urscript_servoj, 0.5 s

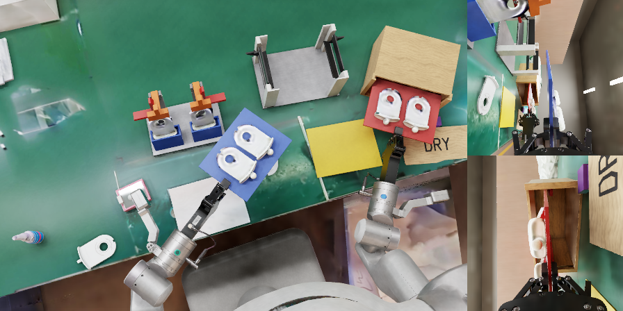R joints -34 12 -1 -92 123 -31 38, 318 -434 68, 81 -58 -1, -1 0 -100, 4. L joints 27 12 9 -105 -85 43 -17, 320 6 151, 56 -83 0, 1 0 100, 4. Camera 173 37 1036, 22 -8 -97, -33 -94 0
servoj([-0.5910, 0.2054, -0.0215, -1.5997, 2.1497, -0.5349, 0.6626]) # right
rq_move(240) # right
servoj([0.4705, 0.2012, 0.1570, -1.8392, -1.4784, 0.7527, -0.3005]) # left
rq_move(241) # left

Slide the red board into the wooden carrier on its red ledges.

servoj([-0.4337, 0.2740, 0.0066, -1.4914, 2.1755, -0.5008, 0.5787]) # right
rq_move(255) # right
rq_move(255) # left
